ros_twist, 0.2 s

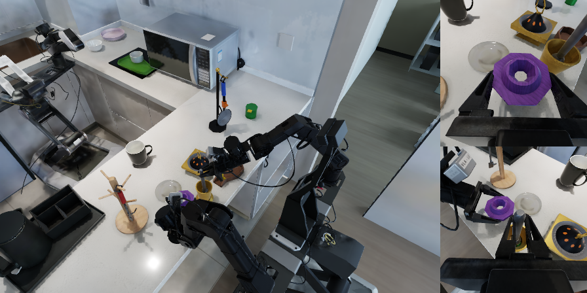R 383 147 173, 63 63 -46, 70 -71 0, 15. L 404 242 79, 58 -73 -36, -76 -64 8, 85. Camera -49 611 996, 41 -55 -73, -80 -60 1

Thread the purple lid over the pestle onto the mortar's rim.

right_twist: {linear: {x: 0.016, y: 0.014, z: -0.061}, angular: {x: -0.20, y: 0.18, z: 0.02}}
right_gripper: {position: 0.000}
left_twist: {linear: {x: -0.001, y: 0.003, z: -0.006}, angular: {x: 0.00, y: 0.00, z: 0.00}}
left_gripper: {position: 0.044}
